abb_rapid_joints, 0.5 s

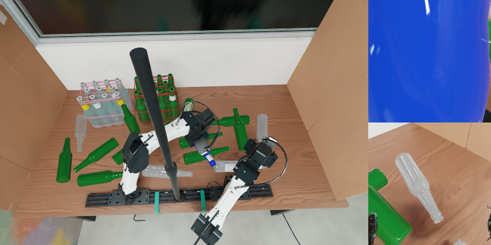R joints -43 19 26 -32 0 1, 162 -406 217, 65 -64 -41, -70 -72 1, 92. L joints -57 112 102 -66 -1 99, 237 -107 164, 15 -18 -97, -39 89 -23, 61. Camera -200 -23 1008, 55 -1 -84, -4 -100 -1
T_ROB_R: MoveAbsJ [-42.8,18.9,25.7,-31.9,0.2,0.8], vmax, fine, tool0;
T_ROB_R: g_MoveTo 92.4;
T_ROB_L: MoveAbsJ [-57.4,112.2,102.1,-65.7,-1.1,99.2], vmax, fine, tool0;
T_ROB_L: g_MoveTo 61.0;

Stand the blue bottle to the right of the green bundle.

T_ROB_L: MoveAbsJ [-57.4,111.4,101.2,-65.0,-1.2,99.2], vmax, fine, tool0;
T_ROB_L: g_MoveTo 20.2;
